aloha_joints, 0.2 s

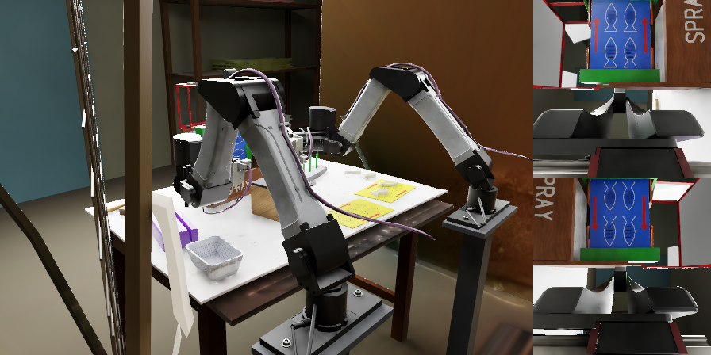R joints 13 132 72 61 -42 -91, 560 -89 137, 57 82 1, -3 0 100, 22. L joints -6 127 61 67 42 90, 545 160 135, 66 -75 2, 2 -1 -100, 22. Camera -345 777 427, 68 -67 -31, -71 -71 -1
[-0.110, 2.224, 1.071, 1.175, 0.742, 1.562, 0.25, 0.228, 2.307, 1.261, 1.060, -0.733, -1.583, 0.25]

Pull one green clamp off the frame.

[-0.114, 2.148, 1.079, 1.153, 0.739, 1.596, 0.08, 0.230, 2.248, 1.271, 1.063, -0.738, -1.597, 0.09]
